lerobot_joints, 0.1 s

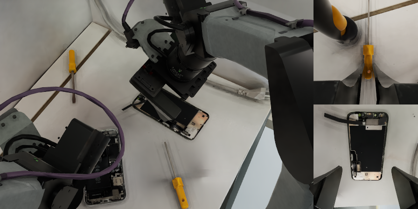R joints 12 95 61 -35 -14 -32, 326 -113 56, 29 30 -91, 72 -69 0, 86. L joints -40 73 23 -21 -49 -66, 223 160 19, 65 45 -62, 58 -82 0, 12. Camera -119 -5 710, 55 -9 -83, -16 -99 0
{"right_j1.pos": 11.9, "right_j2.pos": 94.9, "right_j3.pos": 60.8, "right_j4.pos": -35.1, "right_j5.pos": -13.6, "right_j6.pos": -31.9, "right_grip.pos": 99, "left_j1.pos": -39.5, "left_j2.pos": 72.9, "left_j3.pos": 23.1, "left_j4.pos": -21.2, "left_j5.pos": -49.5, "left_j6.pos": -66.1, "left_grip.pos": 14}

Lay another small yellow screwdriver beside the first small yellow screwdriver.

{"right_j1.pos": 11.8, "right_j2.pos": 98.1, "right_j3.pos": 58.8, "right_j4.pos": -28.7, "right_j5.pos": -13.7, "right_j6.pos": -31.8, "right_grip.pos": 100, "left_j1.pos": -39.7, "left_j2.pos": 72.5, "left_j3.pos": 22.8, "left_j4.pos": -22.2, "left_j5.pos": -49.4, "left_j6.pos": -65.9, "left_grip.pos": 5}
